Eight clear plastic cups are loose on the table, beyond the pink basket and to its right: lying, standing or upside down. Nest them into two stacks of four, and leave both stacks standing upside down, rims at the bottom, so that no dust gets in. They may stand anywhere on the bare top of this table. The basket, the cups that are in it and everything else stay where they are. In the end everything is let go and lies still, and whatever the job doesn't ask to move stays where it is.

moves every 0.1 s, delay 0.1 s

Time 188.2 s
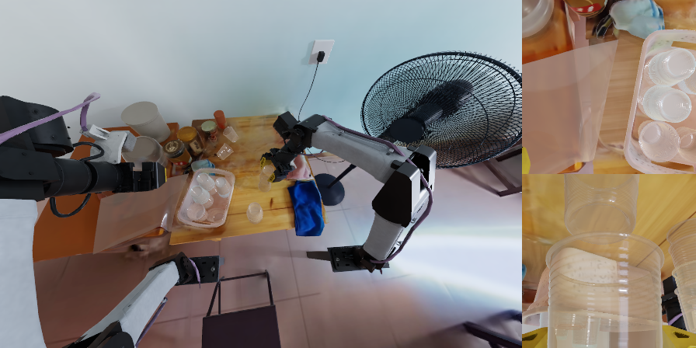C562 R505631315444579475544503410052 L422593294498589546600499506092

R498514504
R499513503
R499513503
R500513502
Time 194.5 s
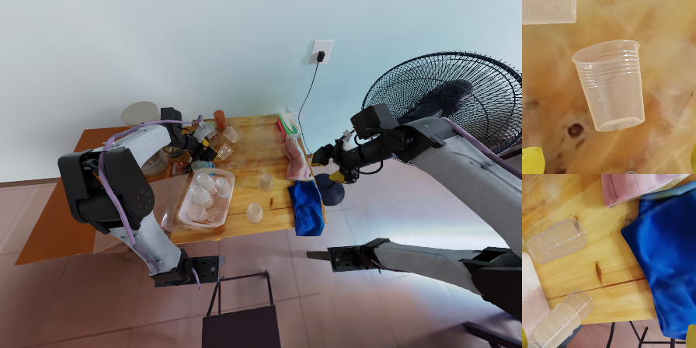C562 R554611309459589517586545475084 L447641353551578537566493425076

R569477480528474473507 L507499505503504499500
R570476479525477472505 L507500503502503499500
R568474480521484472505 L507501501501503499500
R565471481517490473500 L508502500501503499500
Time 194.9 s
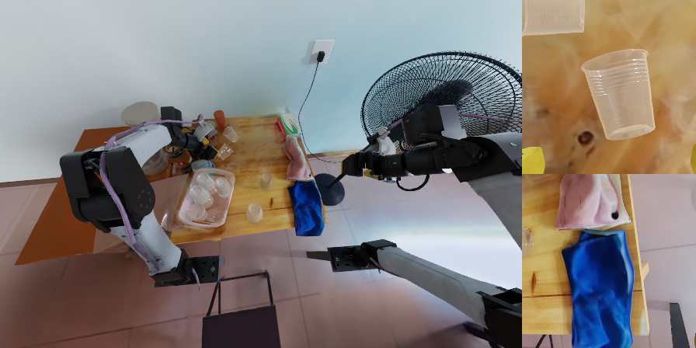C562 R577603305476590537597525503092 L447641355550577539565496424076

R553477482511495479500 L508502500500503498500
R544480484506498483500 L508502499500503498500
R529487487503499489500 L508502499500503498500
R518491488501500494500 L508503499500503498500
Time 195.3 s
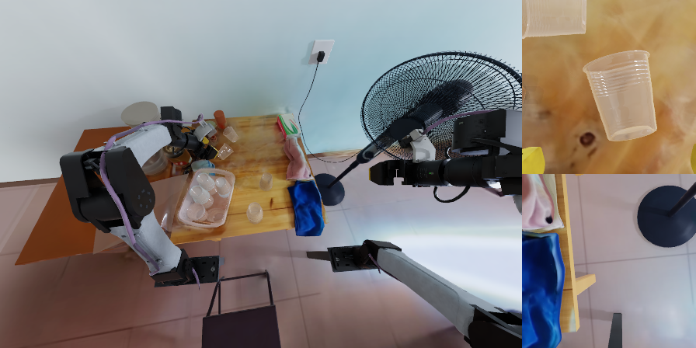C562 R595599301494589544600504506094 L447641355550577540565497424076

R508492492502499497500 L508503499500503498500
R503490495503499498500 L508503499500503498500
R500489497504499499500 L508503498500503498500
R499489498505499499500 L508503498499503498500
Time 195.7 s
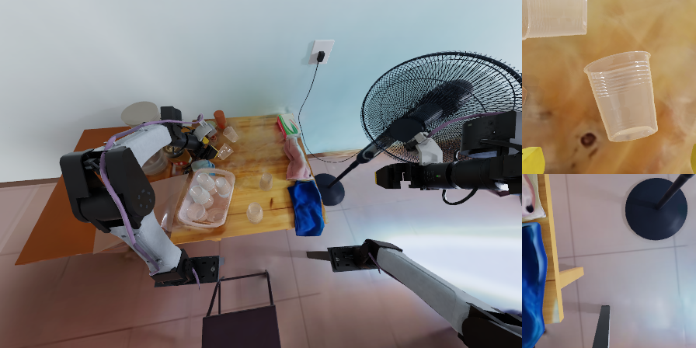C562 R599600298497591542600501506094 L447641355550577540565497424076

R499489499505500500500 L507503498499503499500
R499489499505500500500 L507503498499503499500
R499489500505500500500 L507503498499503499500
R499489499505500500500 L507503498499503499500
R499489499505500500500 L507503498499503499500
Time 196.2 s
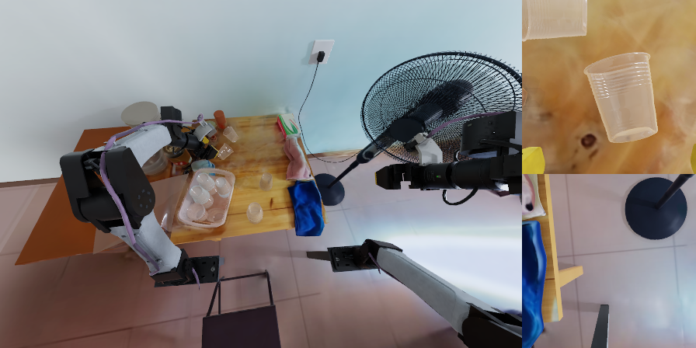C562 R599600298497591541600501506094 L447641355550576540565497424076

R499489499505500500500 L506503498499502498500
R499489499505500500500 L505502498
R499489499505500500500 L505501498
R499489500505500500500 L504502498
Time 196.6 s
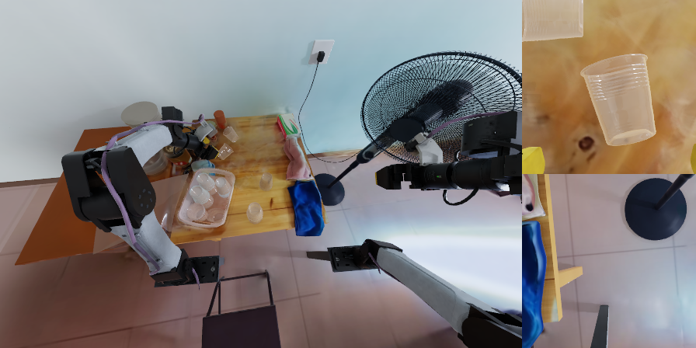C562 R599599298497591542600500506094 L447641355551576540564497423076

R499492500503500500500 L504502498
R499497500 L504502498
L504502498
L504502498
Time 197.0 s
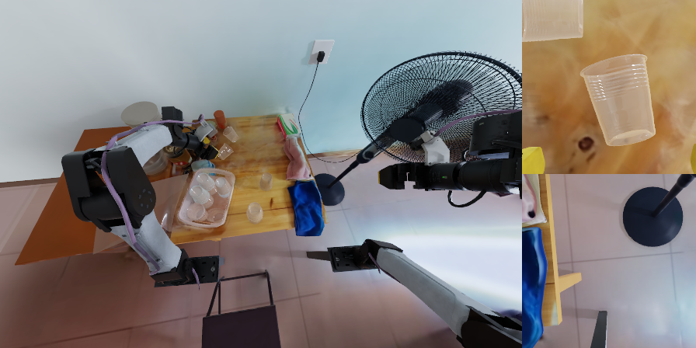C562 R599597298498589545600499506094 L448641355551576540564497423076

L504502498
L503502498
L502502498
L501502499
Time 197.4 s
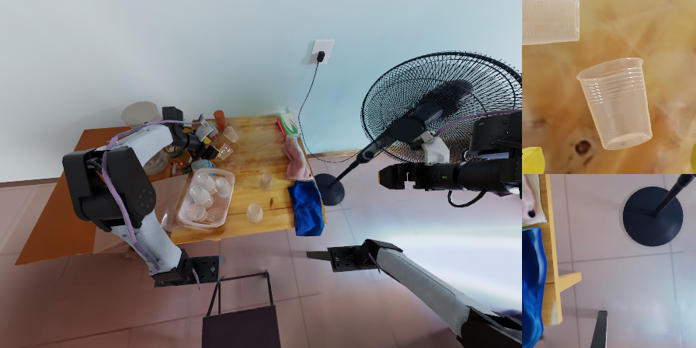C562 R599597298498589545600499506094 L448641355552576539563496423076

L500502499
L500502499
L500502499
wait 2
L502511499499500501500
L505520500498499502500
L510534503498498502500
L514545505498498502500
L511546507499497503500
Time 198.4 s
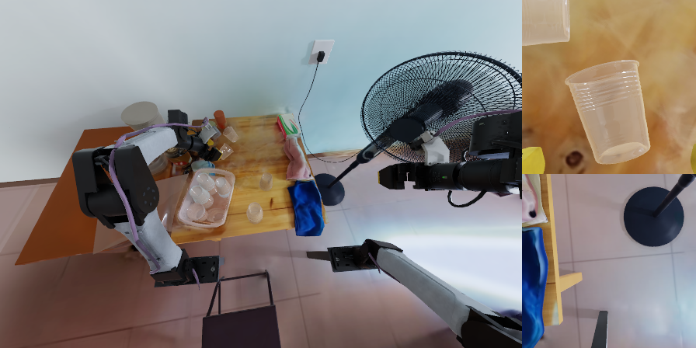C562 R599597298497589545600500506094 L452646355553576537562495422076

L507541510500496503500
L501528511502496503500
L498518511503496502500
L497512507502496502500
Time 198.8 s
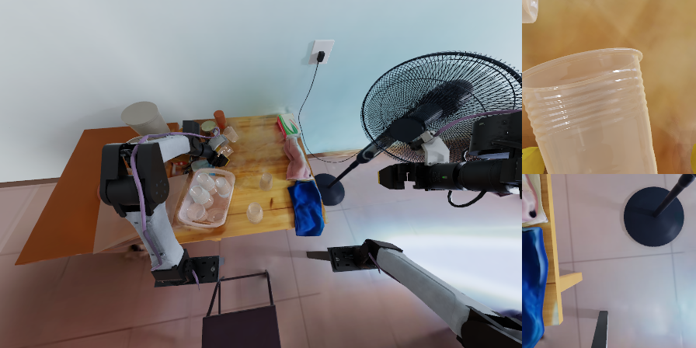C562 R599597298497589545600500506094 L456659357553577536562494421076

L497510504501496502500
L497509502500497502495
L497508500499497502495
L496507499499497502491
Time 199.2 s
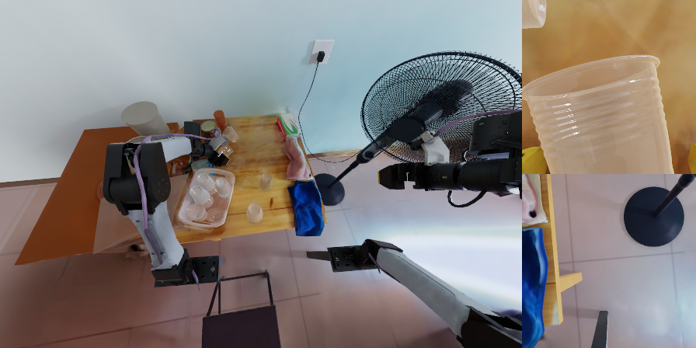C562 R599597298497589545600500506094 L456660358553576538562496422073

L496506499499497503491
L496506499499497503491
L496506498499497502491
L496506498499497502491
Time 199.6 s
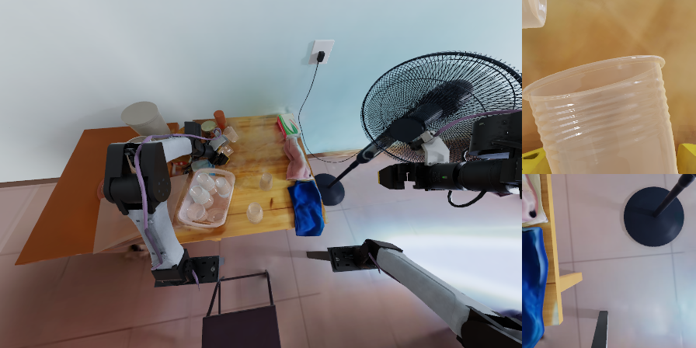C562 R599597298497589545600500506094 L456660359553576538562496422060

L495506498498497502491
L495505499498497502491
L495505499499497502491
L495505499498497502495
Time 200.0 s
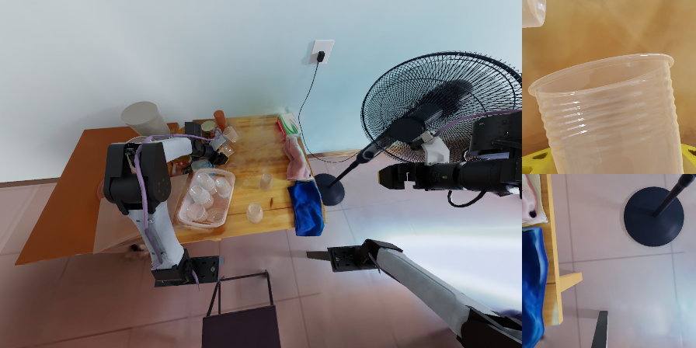C562 R599597298497589545600500506094 L456660359553576538562496422054

L495505499498497502495
L493487497498496501495
L490469495497494500506
L492449489491489495500
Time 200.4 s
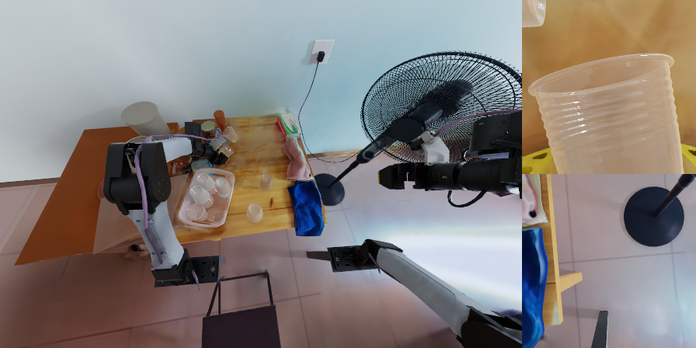C562 R599597298497589545600500506094 L456660358553576538563495422054

L496430485487486490500
L507417484481481485500
L518415479474478481500
L524431473464475479500
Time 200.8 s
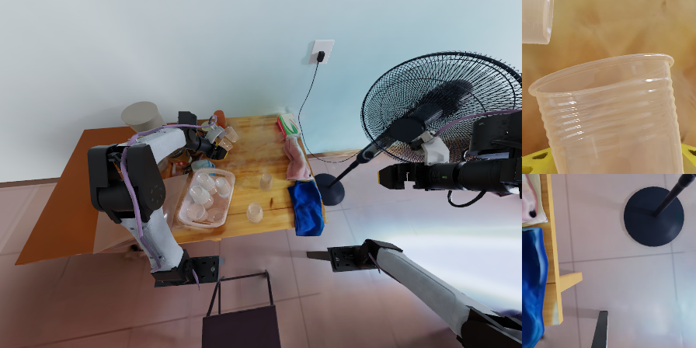C562 R599597298497589545600500506094 L458644356555576534570480431054

L526448468457474479500
L529458465452473479500
L528462466450472480500
L530470465449472482500
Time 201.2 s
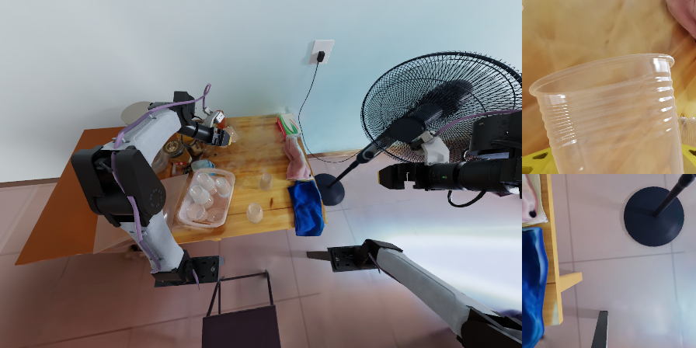C562 R599597298497589545600500506094 L466626351564573523575447461054

L533478464447473484500
L537488460445475487500
L539492460444476489500
L540496459444477492500
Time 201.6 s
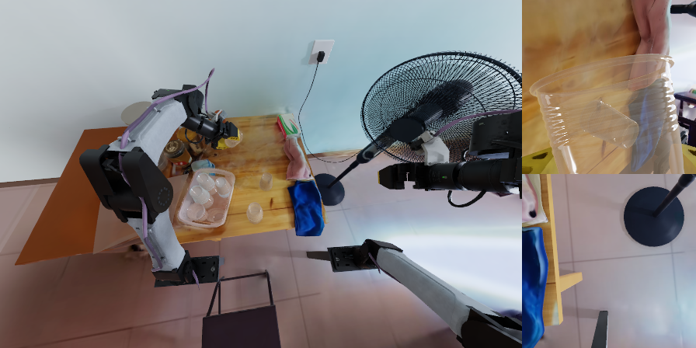C562 R599597298497589545600500506094 L477618343572569506569428507054

L539496460444477495500
L540497460444479498500
L541497461445481501500
L543499461448484504500
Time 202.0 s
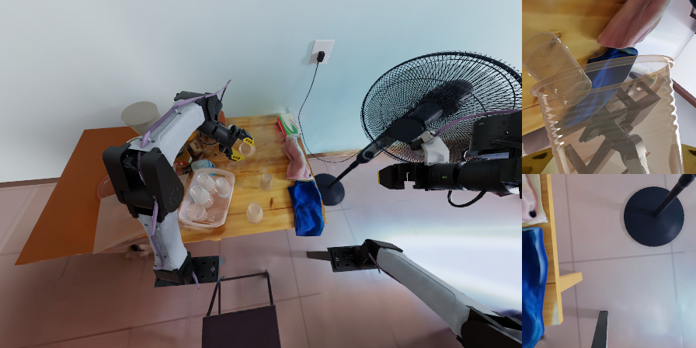C562 R599597298497589545600500506094 L491618332577563486559439553054

L543501461451487506500
L538508464458490507500
L532514469465493507500
L518516480476494506500
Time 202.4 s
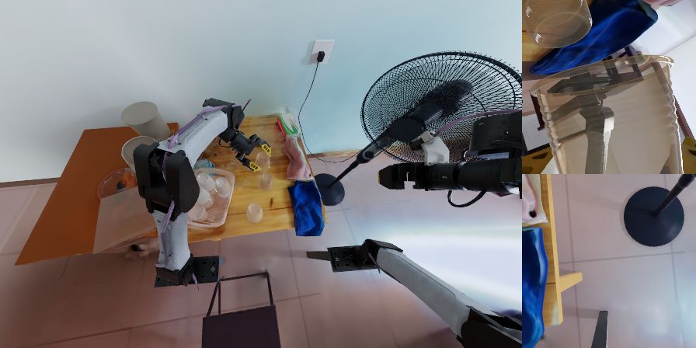C562 R599597298497589545600500506094 L507620321576556468555468577054

L508519489484495505500
L501516497491496503500
L498511502496496502500
L497507501496497501500
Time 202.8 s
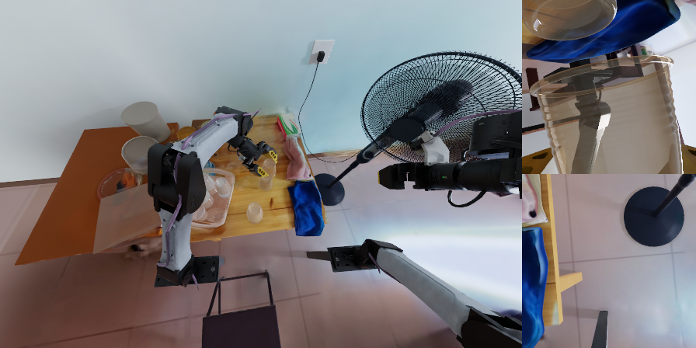C562 R599597298497589545600500506094 L512625318576554463554479581054

L496505499496497502500
L496503498495498502500
L495503497495498502500
L495502496495498502500
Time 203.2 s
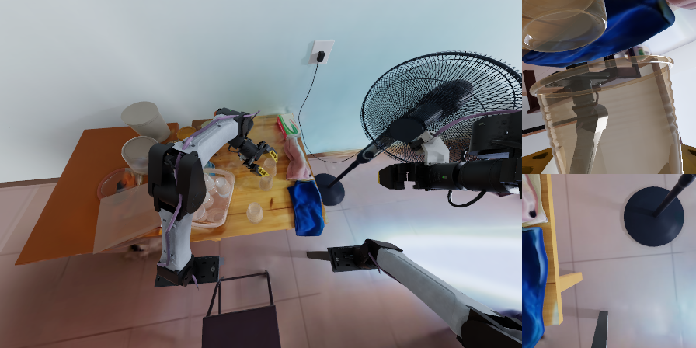C562 R599597298497589545600500506094 L512625319577553464554478582054

L495502496495498502500
L495503496495498503500
L495502496495498503500
L495502496495498503500
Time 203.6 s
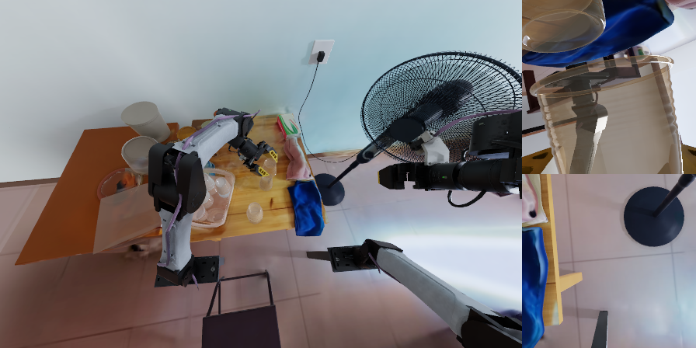C562 R599597298497589545600500506094 L512626319577553464553478582054

L495502495495498503500
L495502495495498503500
L494502495495498503500
L494502495495499502500
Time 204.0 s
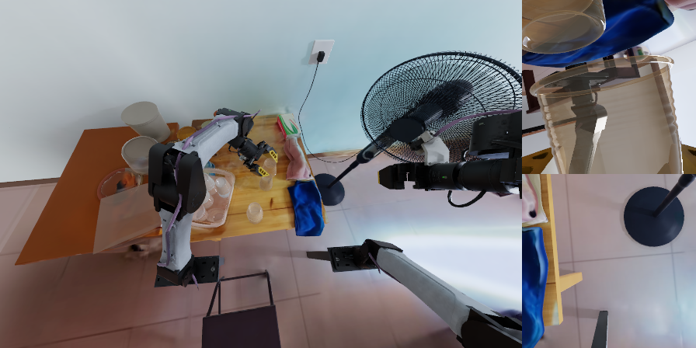C562 R599597298497589545600500506094 L512626319577553465553478582054

L495501495495499502500
L495501495495499502500
L495501495495499503500
L494501495495499503500
L494501495495499503500
L495501495495498503500
L494501495495498503500
L495502496495499502500
L495502495495499502500
L494501495495499502500
L494501495495499503500
L494502495495499503500
L492499492497499502500
L490496490499499502500
L492502490
L495502492
L497501496501500500500
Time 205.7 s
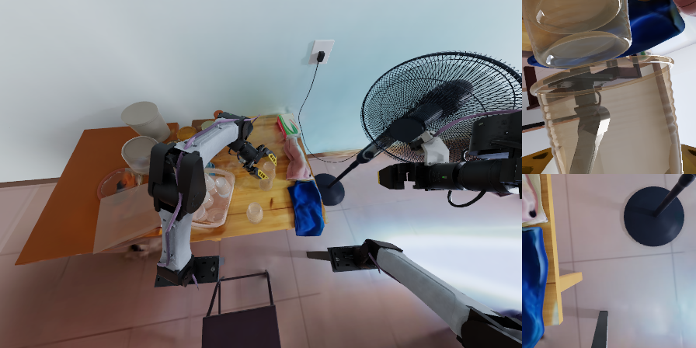C562 R599597298497589545600500506094 L511629317576553463553481583054

L499500497
L498497497
L497497496
L496496495
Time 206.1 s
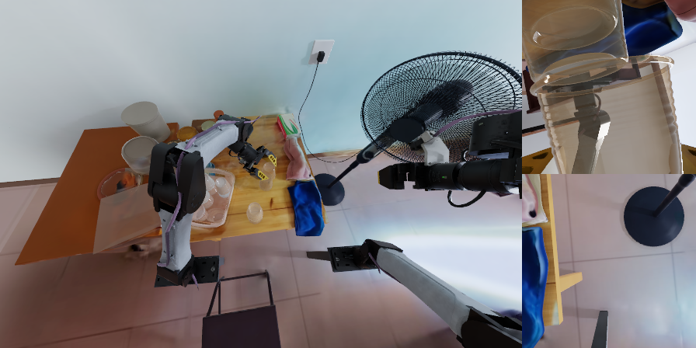C562 R599597298497589545600500506094 L512631318577553464553479582054

L496496494
L496496494497499501500
L496495494497499501500
L496495494497499501500
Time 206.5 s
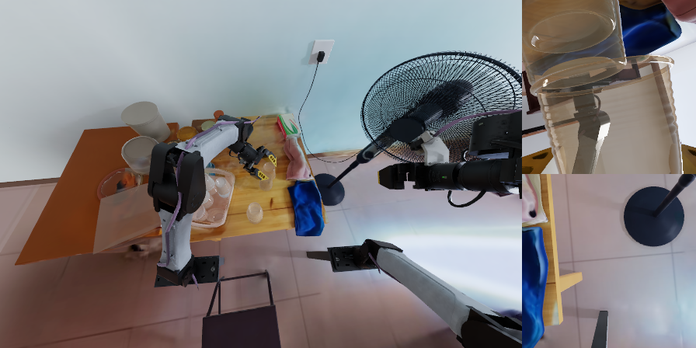C562 R599597298497589545600500506094 L512631318577553464553478582054

L495495494497499501500
L495495494497499501500
L496495494497499501500
L496496494497499501500
L496496494497499502500
L495496494497499502500
L495496494497499502500
L495496494498499502500
L495496494497499502500
L495496494497499502500
L495495494497499502500
L496495494497499502500
L495495494497499502500
L495495494497499502500
L495495495498499502500
L495495494497499502500
L495495494497499502500
L495495494497499502500
L495486494498499503500
L494478494499499504500
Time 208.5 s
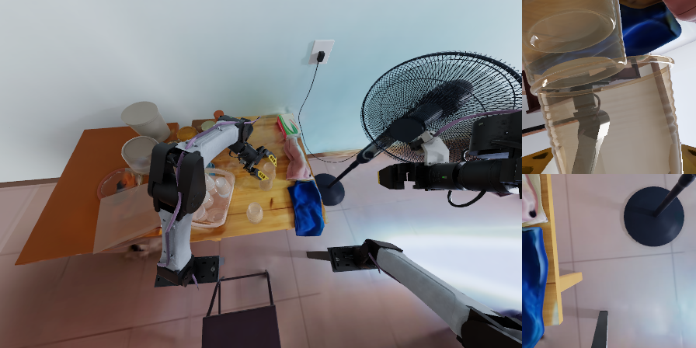C562 R599597298497589545600500506094 L512631318577553464553479582054

L494482493500500503500
L495487494
L496495495500500501500
L498501496
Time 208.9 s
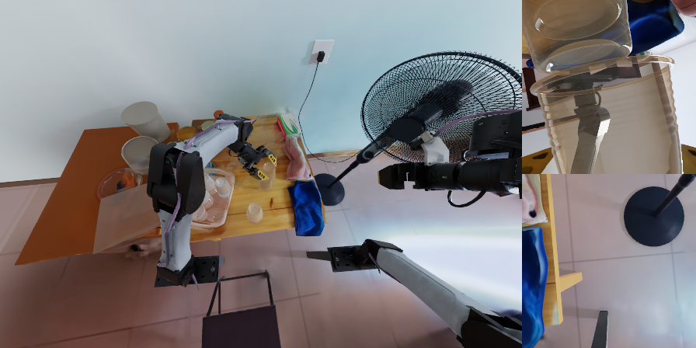C562 R599597298497589545600500506094 L512630317577553463553480582054

L498501496
L498500497
L498498497
L498498496
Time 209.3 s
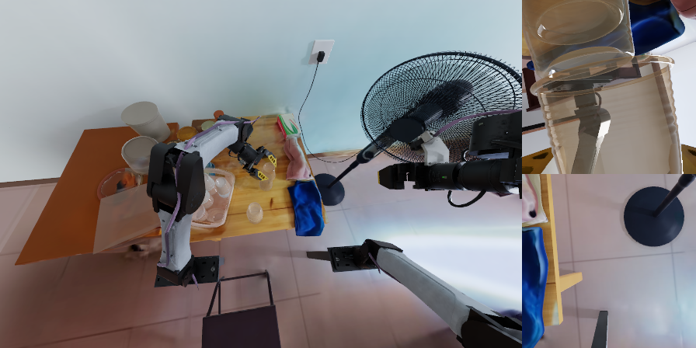C562 R599597298497589545600500506094 L512630317577553464553480582054

L498498496
L498498496
L498498496
L498497496
L498497496
L498497496
L498497496
L498497496
L498497496
L498497497
L498496498
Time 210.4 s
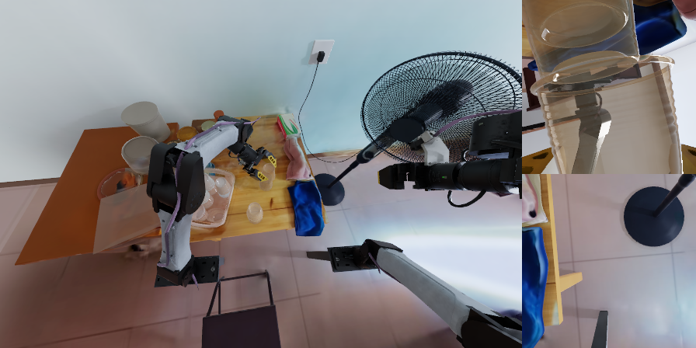C562 R599597298497589545600500506094 L511631317577553463553480582053

L499496498
L499496499
L499496499
L499496499
L499496499
L499496499
L499496499
L499496499
L499496499
L499497499
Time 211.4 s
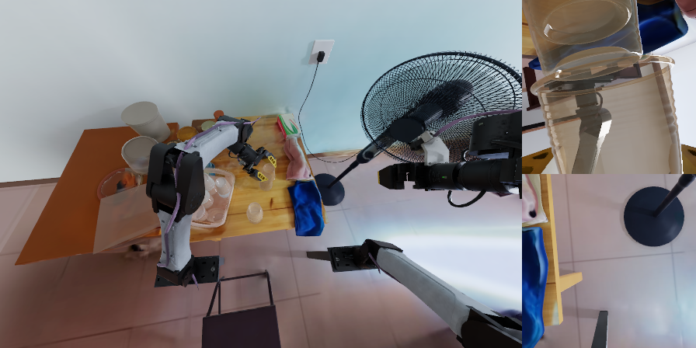C562 R599597298497589545600500506094 L511630316577553463553480582053

hold
hold
hold
hold
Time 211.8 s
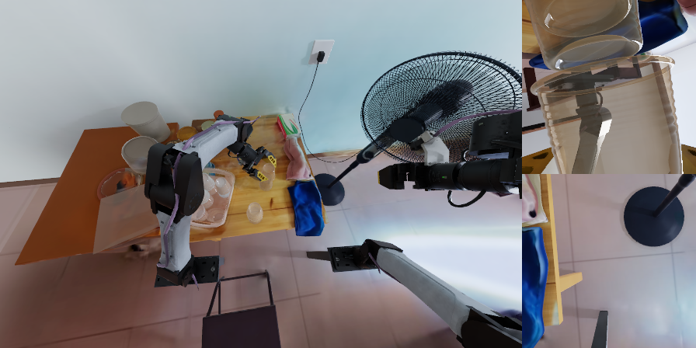C562 R599597298497589545600500506094 L511630316576553463553480582053

L499504500499500500500
L499507500498500500500
L498510500497500501500
L498513500496500501500
L498515500496500501500
L497518501495500501500
L498518501496500501500
L498521500495500502500
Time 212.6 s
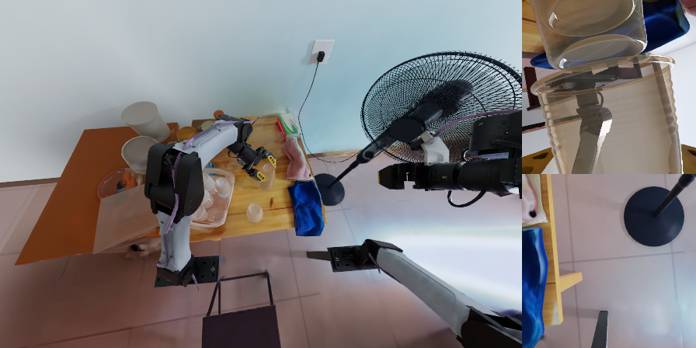C562 R599597298497589545600500506094 L511630316576553463553481583053

L499523500494500502500
L498525501494500502500
L498527501493500502500
L499527501495500502500
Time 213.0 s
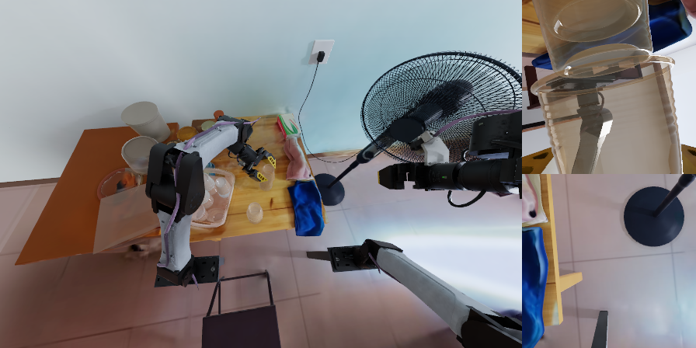C562 R599597298497589545600500506094 L511631316576553462553483583053

L499527502496500502500
L500526503
L500527504
L499529503
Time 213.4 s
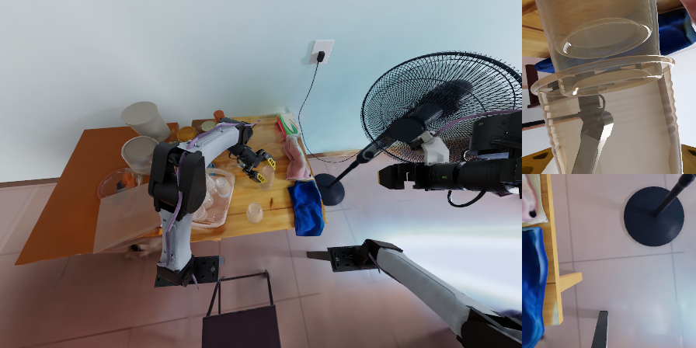C562 R599597298497589545600500506094 L511633316575553461554485583053

L499529502
L499528503498500502500
L499528503
L499527503
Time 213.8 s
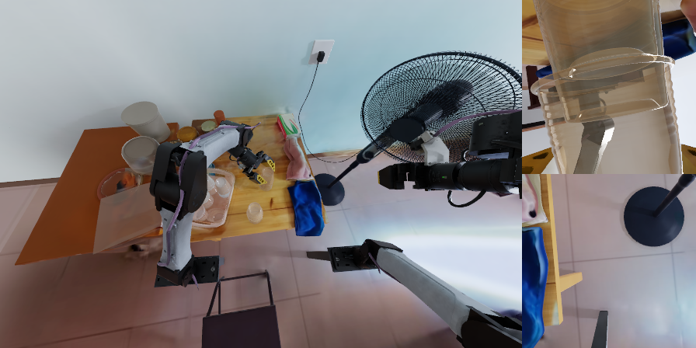C562 R599597298497589545600500506094 L511636316575553461554485583053

L499528502498500502500
L499529502498500502500
L499528502497500502500
L499529502497499502500
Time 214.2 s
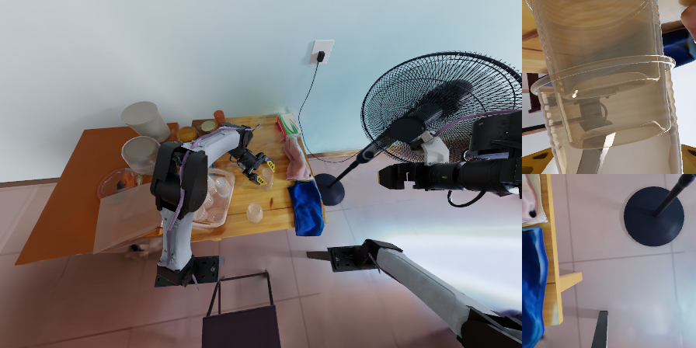C562 R599597298497589545600500506094 L511639316575554462554484583053

L499529502497499502500
L499527502497500501500
L500527502
L500527502
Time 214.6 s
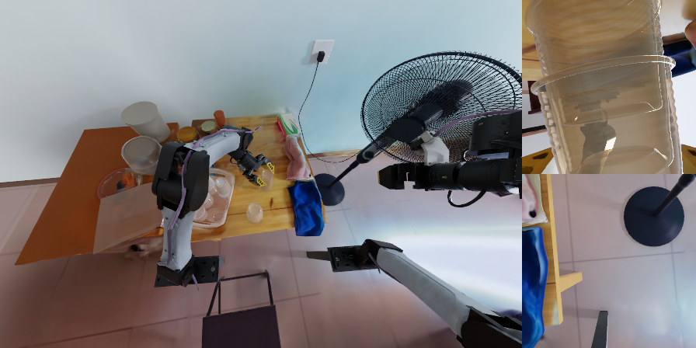C562 R599597298497589545600500506094 L510642316574555462554485583053

L500526502
L499526501
L499527500
L499529500
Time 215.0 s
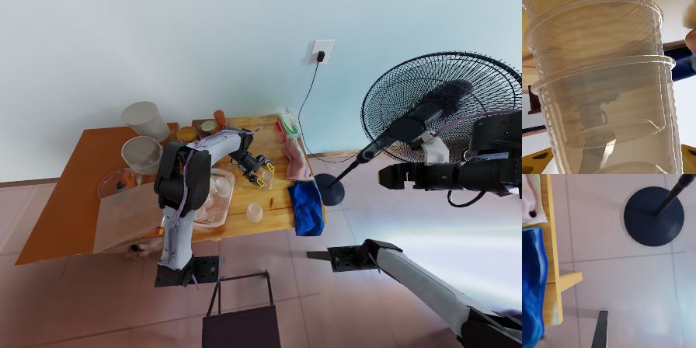C562 R599597298497589545600500506094 L511643316575554462554485583053

L500500500500500500500
hold
hold
hold
L499501499499500500521
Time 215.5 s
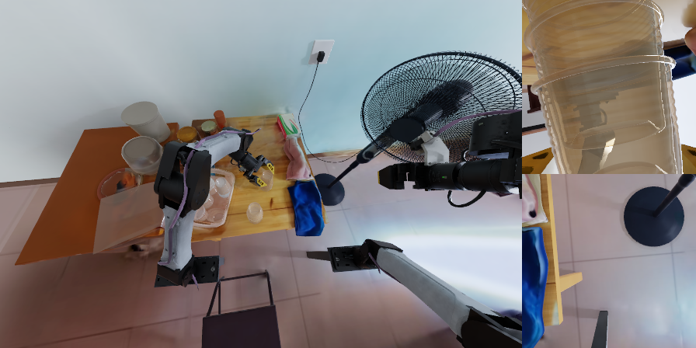C562 R599597298497589545600500506094 L511643316575554462553485583053

L499501498499500501521
L495489501500500501512
L490477504502499502500
L485462508511502505500
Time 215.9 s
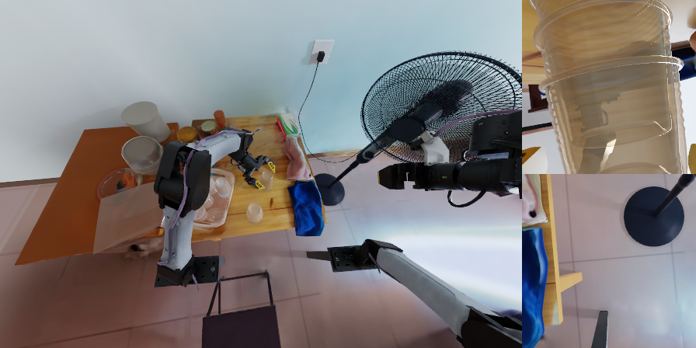C562 R599597298497589545600500506094 L510643315574555461554487583073

L483451512520505508500
L483449520532509513500
L483455526540513518500
L481472537545513522500
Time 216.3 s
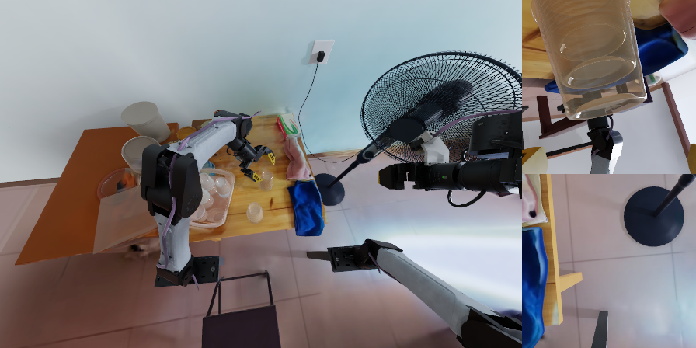C562 R599597298497589545600500506094 L507628319567568470559475576073

L478487547547512525500
L474501550546511529500
L471505555546510530500
L472498560549508530500
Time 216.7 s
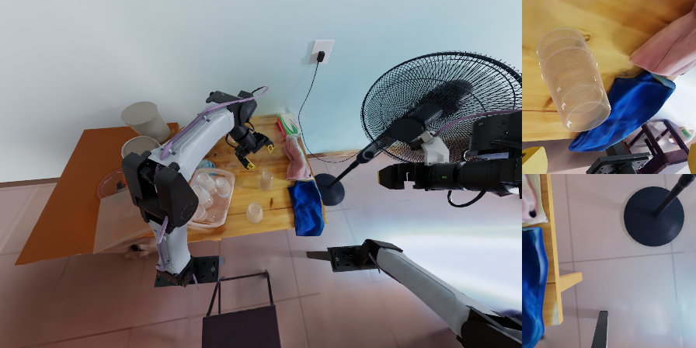C562 R599597298497589545600500506094 L501623329545589496575464555073

L473491561551507530500
L473486562551504531500
L474481565552501531500
L473479567551497531500
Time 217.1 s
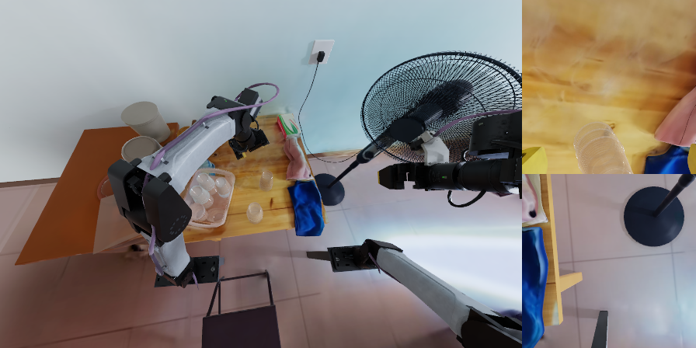C562 R599597298497589545600500506094 L493623340518593531589471535073

L471477567551493531500
L469490567545489531500
L469503566540486531500
L465510570533483524500
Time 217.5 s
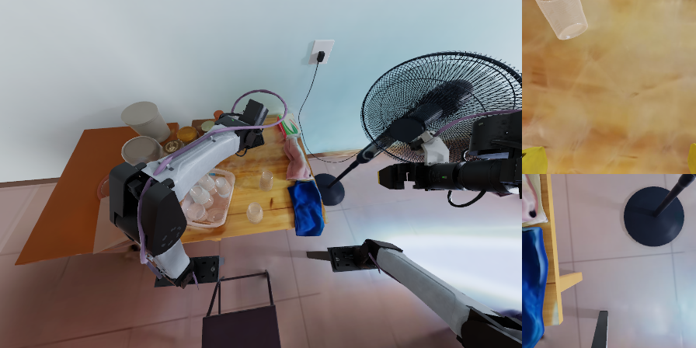C562 R599597298497589545600500506094 L484624353490576564595488529073

L461521574526482518500
L463530566517484512500
L462528560513485507500
L473519546509490504500
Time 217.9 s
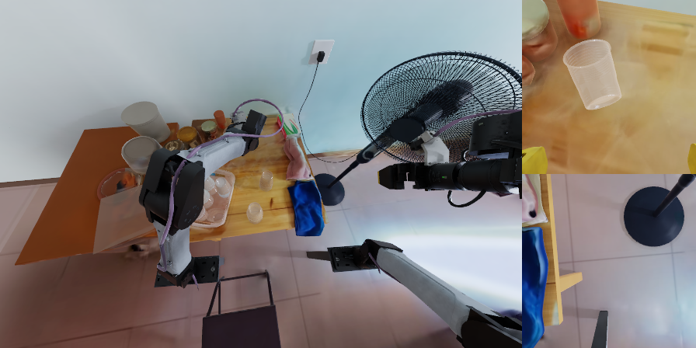C562 R599597298497589545600500506094 L475635369468561573592500540073

L485516532506495502500
L494515519503498501500
L497517511500499501500
L497513511
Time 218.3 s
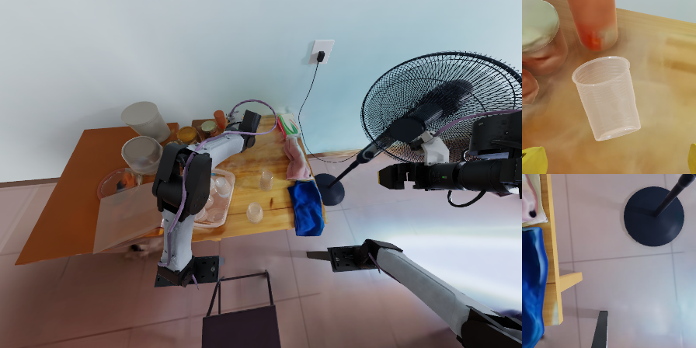C562 R599597298497589545600500506094 L470640375463559572589501545073

L497511511
L498509511
L498509511
L497509511
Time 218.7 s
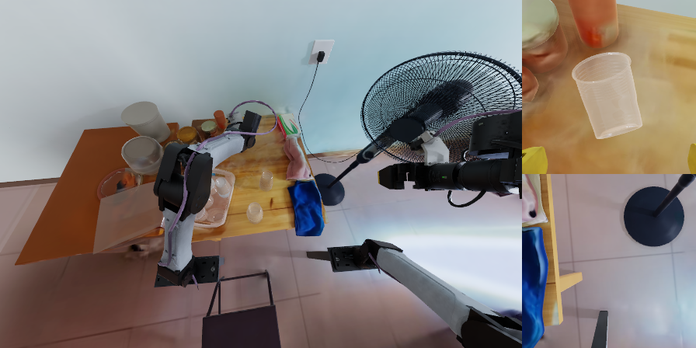C562 R599597298497589545600500506094 L470640375463560571589502545073

L498509511
L498509511
L498509511
L498509511
L498509511
L497507510
L497503508
L498497506
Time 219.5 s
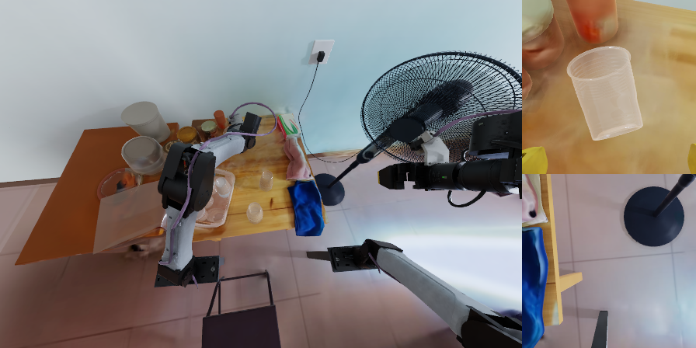C562 R599597298497589545600500506094 L470644376462560570589503545073

L499494505503500500500
L500494505
L500495504
L500495504
